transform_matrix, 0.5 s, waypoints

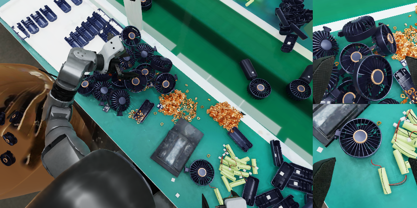R 188 -191 107, 43 55 -71, 77 -63 -2, 82. L 295 276 165, 73 -33 -60, -37 -93 6, 82. Camera 117 -10 708, 23 23 -95, 70 -72 0
right matrix: 0.463 0.773 0.433 0.188 0.540 -0.634 0.554 -0.191 0.703 -0.023 -0.711 0.107; gripper: 0.082
left matrix: 0.578 -0.373 0.726 0.295 -0.180 -0.926 -0.332 0.276 0.796 0.062 -0.602 0.165; gripper: 0.082

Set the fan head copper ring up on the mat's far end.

right matrix: 0.373 0.882 0.287 0.199 0.673 -0.470 0.571 -0.158 0.639 -0.020 -0.769 0.077
